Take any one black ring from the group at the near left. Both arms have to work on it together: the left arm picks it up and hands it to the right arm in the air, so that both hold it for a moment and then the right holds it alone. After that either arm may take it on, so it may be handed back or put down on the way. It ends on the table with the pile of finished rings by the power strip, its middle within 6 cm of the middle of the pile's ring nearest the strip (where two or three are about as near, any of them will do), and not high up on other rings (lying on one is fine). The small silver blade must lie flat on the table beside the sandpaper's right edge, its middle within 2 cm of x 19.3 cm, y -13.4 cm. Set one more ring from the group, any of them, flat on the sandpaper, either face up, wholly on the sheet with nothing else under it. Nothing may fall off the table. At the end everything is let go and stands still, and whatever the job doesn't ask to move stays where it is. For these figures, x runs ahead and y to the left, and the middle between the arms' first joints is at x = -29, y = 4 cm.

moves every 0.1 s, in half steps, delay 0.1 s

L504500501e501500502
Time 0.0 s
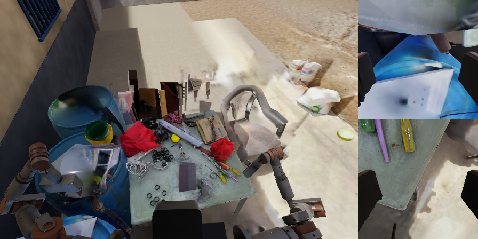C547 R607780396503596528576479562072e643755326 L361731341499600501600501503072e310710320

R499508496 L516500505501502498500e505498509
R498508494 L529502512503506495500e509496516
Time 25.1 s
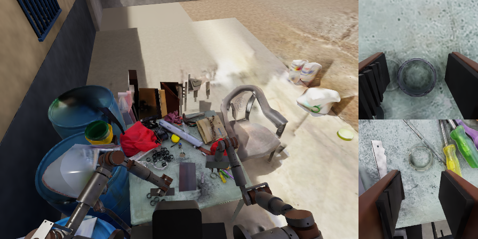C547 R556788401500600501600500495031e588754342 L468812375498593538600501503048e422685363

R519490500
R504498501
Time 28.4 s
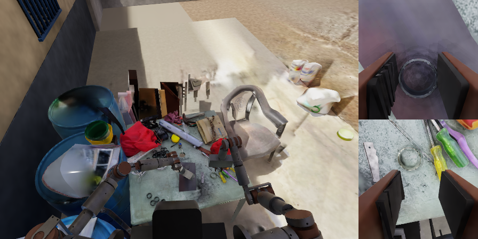C547 R559787401500600501600500495031e590754343 L506809404521593532583501445032e427704358

L500506500
hold
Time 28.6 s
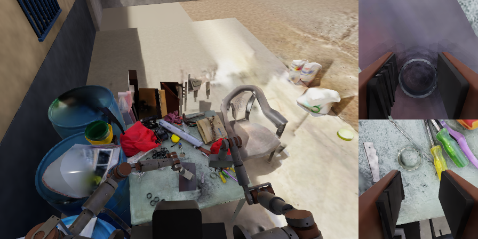C547 R559787401500600501600500495031e590754343 L506810404521593532583501445032e427704358

hold
hold
L500500500500500500521
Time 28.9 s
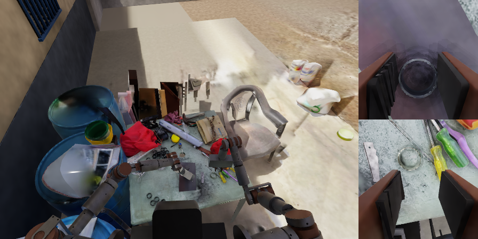C547 R559787401500600501600500495031e590754343 L506810404521593532583501445032e427704358

L500500500500500500521
L500500500500500500507
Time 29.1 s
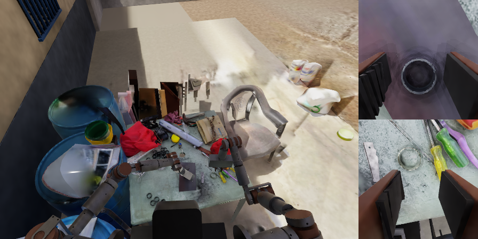C547 R559787401500600501600500495031e590754343 L506810404521593532583501445052e427704358

hold
hold
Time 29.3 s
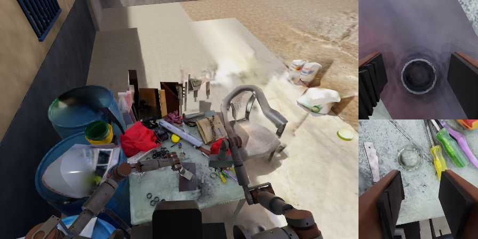C547 R559787401500600501600500495031e590754343 L506810404521593532583501445052e427704358

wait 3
L499476498
L499452498
L494430494
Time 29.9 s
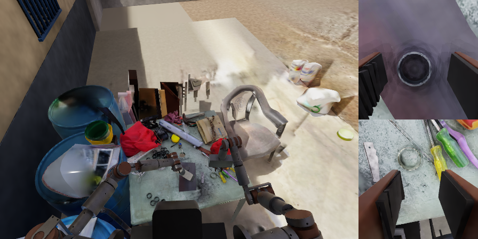C547 R559787401500600501600500495031e590754343 L506806403521593531583500444052e426700359

L488414487
L490430486
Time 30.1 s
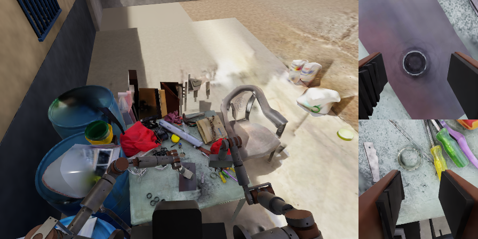C547 R559787401500600501600500495031e590754343 L505797401521593531583500444052e424693361

L491450490
L494474495
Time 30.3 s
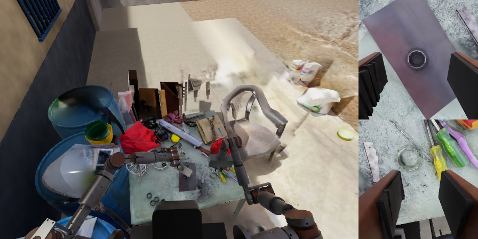C547 R559787401500600501600500495031e590754343 L504792400521593531583501444052e422689362

L500494500
hold
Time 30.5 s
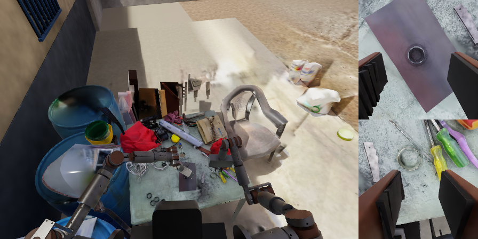C547 R559787401500600501600500495031e590754343 L504791399521593531583500444052e421687363

hold
hold
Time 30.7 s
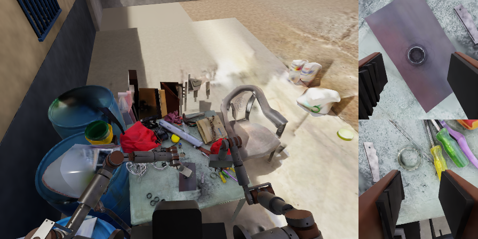C547 R559787401500600501600500495031e590754343 L504791399521593531583500444052e421687363

hold
hold
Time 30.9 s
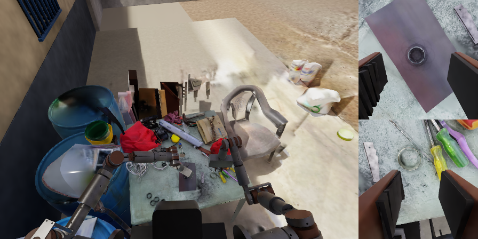C547 R559787401500600501600500495031e590754343 L504791399521593531583500444052e421687363

hold
hold
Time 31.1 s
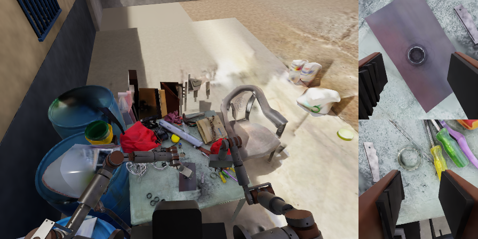C547 R559787401500600501600500495031e590754343 L504791399521593531583500444052e421687363

hold
hold
